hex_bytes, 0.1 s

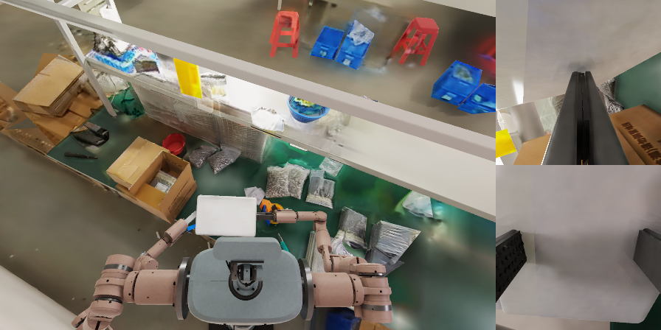R 88 1281 528, -100 2 0, 2 85 53, 82. L -232 1282 534, 60 18 78, -30 95 1, 0. Camera 1442, 2 84 55, 100 -3 0

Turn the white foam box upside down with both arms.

7E37F57F980084E9440168057FD803800800800FFF
